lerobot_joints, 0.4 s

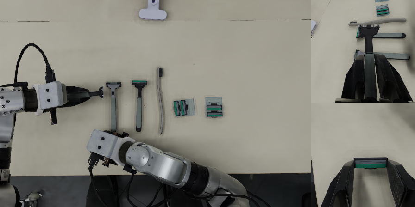R joints -39 -13 51 -17 29 59 3, 221 116 30, 25 75 -61, 94 -33 -1, 38. L joints -40 51 -17 23 -23 -3 -76, 324 131 104, 16 -86 -48, -98 -10 -15, 13. Camera 159 -31 852, 19 0 -98, -2 -100 0
{"right_j1.pos": -39.3, "right_j2.pos": -13.0, "right_j3.pos": 51.3, "right_j4.pos": -17.2, "right_j5.pos": 29.0, "right_j6.pos": 58.7, "right_j7.pos": 2.6, "right_grip.pos": 46, "left_j1.pos": -40.4, "left_j2.pos": 51.2, "left_j3.pos": -17.2, "left_j4.pos": 22.8, "left_j5.pos": -22.9, "left_j6.pos": -3.1, "left_j7.pos": -76.3, "left_grip.pos": 15}

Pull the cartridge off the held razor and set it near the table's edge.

{"right_j1.pos": -37.4, "right_j2.pos": -13.6, "right_j3.pos": 55.7, "right_j4.pos": -11.0, "right_j5.pos": 25.8, "right_j6.pos": 49.4, "right_j7.pos": 4.0, "right_grip.pos": 0, "left_j1.pos": -41.3, "left_j2.pos": 53.2, "left_j3.pos": -20.5, "left_j4.pos": 23.1, "left_j5.pos": -25.9, "left_j6.pos": -4.6, "left_j7.pos": -74.5, "left_grip.pos": 0}
